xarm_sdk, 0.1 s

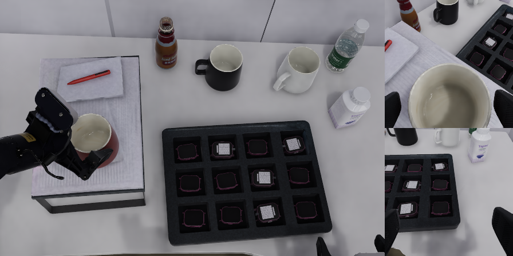R 101 -304 190, 85 3 -52, 4 -100 1, 100. L 286 176 227, 51 -51 -69, -70 -71 1, 100. Camera -14 21 933, 41 -5 -91, 1 -100 6
right.set_servo_cartesian([101.1, -303.8, 190.1, 178.8, -58.6, 3.3])
right.set_gripper_position(850)
left.set_servo_cartesian([285.6, 176.4, 227.4, 179.4, -46.3, -44.0])
left.set_gripper_position(850)

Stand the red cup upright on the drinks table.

left.set_servo_cartesian([286.7, 173.0, 221.4, 179.7, -46.6, -44.7])
